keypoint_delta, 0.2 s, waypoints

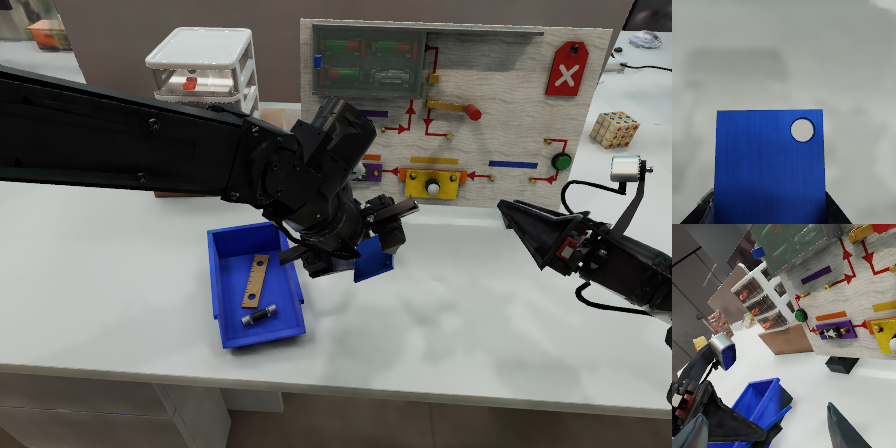R 206 303 363, -72 -5 69, 58 51 64, 59. L 48 385 367, 45 82 37, 87 -49 2, 52. Camera 483, 1 67 74, 100 -1 0

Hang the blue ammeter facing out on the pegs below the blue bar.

R500500500497498497503503503 L483487508514485489547489482
